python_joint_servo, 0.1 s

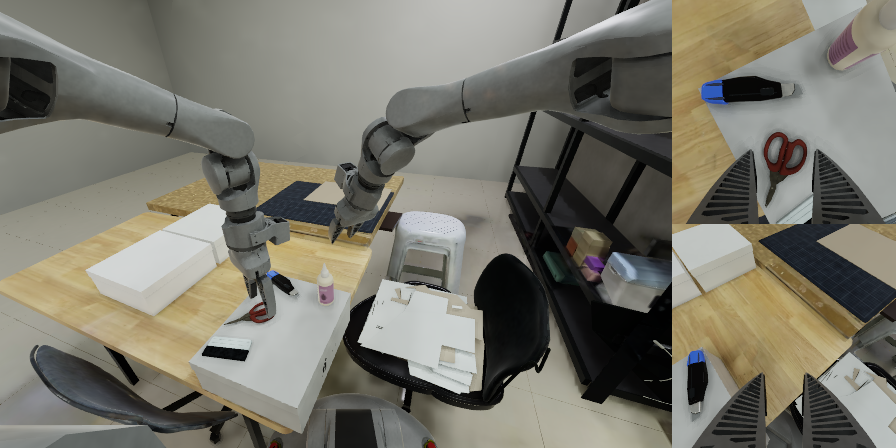R joints 25 -21 -120 -79 135 -38 -25, 413 24 217, 44 25 -86, 50 -87 0, 49. L joints -32 36 133 -92 -105 64 -6, 244 220 138, 1 1 -100, -72 -69 -1, 76. Base. Camera -233 26 628, 87 2 -50, 1 -100 -2
right.servo_j([0.433, -0.359, -2.094, -1.384, 2.364, -0.658, -0.433])
right.gripper.move(0.049)
left.servo_j([-0.560, 0.625, 2.326, -1.604, -1.832, 1.115, -0.111])
left.gripper.move(0.076)
base.move(0.000, 0.000, 0.000)

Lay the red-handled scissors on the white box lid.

right.gripper.move(0.050)
left.servo_j([-0.621, 0.656, 2.330, -1.636, -1.813, 1.154, -0.159])
left.gripper.move(0.077)
